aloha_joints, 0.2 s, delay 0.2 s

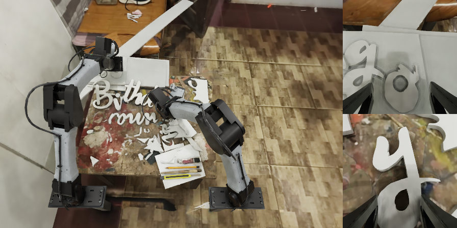R joints 42 123 80 -25 34 53, 408 -73 24, 60 -21 -77, -32 -95 1, 51. L joints -9 133 111 -28 -6 -7, 601 234 97, 65 0 -76, 1 -100 0, 69. Camera -107 -44 883, 48 -1 -88, 1 -100 1
[-0.156, 2.321, 1.943, -0.492, -0.102, -0.124, 0.71, 0.727, 2.140, 1.388, -0.435, 0.593, 0.927, 0.52]

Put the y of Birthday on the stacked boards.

[-0.127, 2.041, 1.725, -0.469, 0.187, 0.171, 0.70, 0.707, 1.938, 1.339, -0.327, 0.432, 0.602, 0.46]
